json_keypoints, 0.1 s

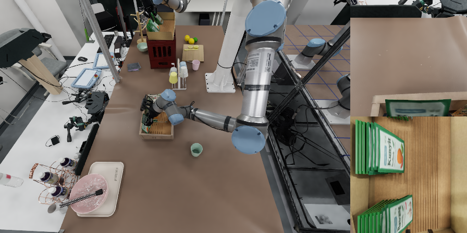R 602 -289 440, -34 0 -94, -94 1 34, 24. L 608 545 152, 56 0 -83, -1 -100 0, 75. Camera 382 1113 1013, 2 -57 -82, -100 -3 -1
{"right": {"points": [643.5, -288.4, 552.3, 623.0, -288.9, 432.0, 581.3, -288.6, 447.3]}, "left": {"points": [540.7, 545.3, 251.2, 607.3, 497.7, 151.4, 608.1, 592.6, 151.8]}}

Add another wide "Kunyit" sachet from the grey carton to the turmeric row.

{"right": {"points": [644.2, -289.2, 557.7, 624.0, -289.7, 437.3, 582.2, -289.4, 452.5]}, "left": {"points": [539.8, 546.2, 268.1, 606.5, 512.1, 168.4, 606.9, 580.4, 168.7]}}
